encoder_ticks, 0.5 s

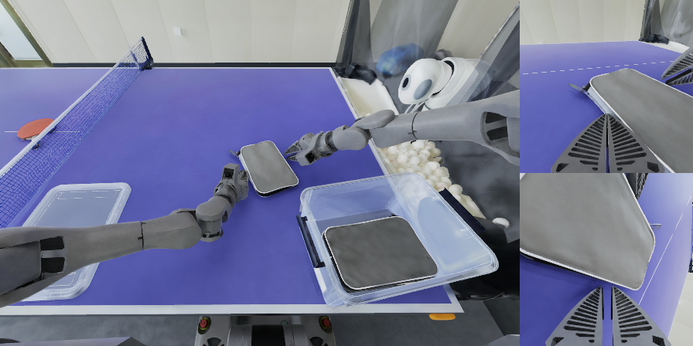R joints 32 -40 -123 -71 -7 12 6, 690 -101 35, 49 48 -72, 45 57 69, 14. L joints 19 49 82 -104 -62 -6 45, 603 85 19, 87 -19 -45, -22 -98 0, 0. Base. Head 0 49. Camera 50 25 650, 66 -1 -75, -1 -100 0
2412,1589,649,1244,1967,2185,2119,14,2264,2605,2978,862,1345,1979,2566,0,0,0,2048,2047,2600

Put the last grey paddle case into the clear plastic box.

2456,1562,649,1268,1956,2317,2113,47,2264,2605,2978,861,1345,1980,2566,0,0,0,2048,2047,2600
